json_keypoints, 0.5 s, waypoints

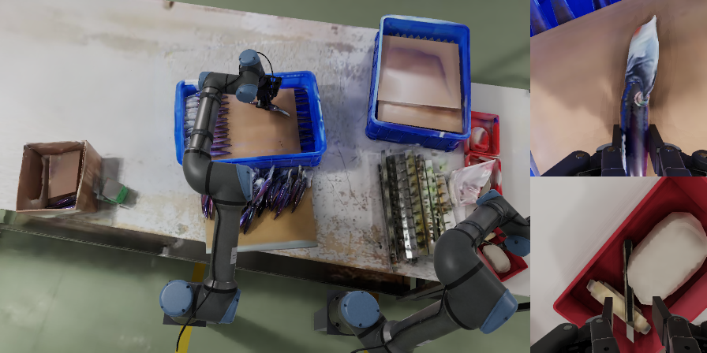R 293 -883 92, 0 1 -100, -95 31 0, 35. L 846 45 83, -6 -25 -97, -97 25 0, 24. Camera -122 2 1629, 38 2 -93, 6 -100 0
{"right": {"points": [292.4, -883.3, 211.8, 318.9, -891.3, 91.8, 266.3, -874.0, 91.8]}, "left": {"points": [853.1, 74.6, 199.3, 824.2, 50.2, 83.3, 866.9, 39.3, 83.3]}}

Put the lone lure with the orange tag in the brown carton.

{"right": {"points": [292.4, -883.3, 212.0, 318.7, -891.2, 92.0, 266.4, -874.0, 92.0]}, "left": {"points": [853.4, 76.4, 252.1, 836.1, 49.0, 136.1, 855.5, 44.1, 136.1]}}
